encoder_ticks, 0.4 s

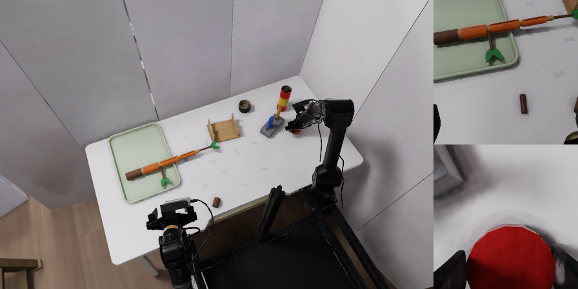R joints -21 113 -51 31 16 -52, 352 -414 17, 33 1 -94, 4 -100 0, 58. L joints -4 -2 -28 -6 70 6, 90 280 247, 78 -16 -60, -19 -98 1, 100. Camera -333 279 1292, 49 -20 -85, -38 -92 -1
1804,3336,1469,2397,2228,1455,58,2005,2029,1735,1975,2849,2120,100

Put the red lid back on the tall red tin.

1816,3261,1425,2253,2324,1643,48,2005,2029,1735,1975,2849,2120,100
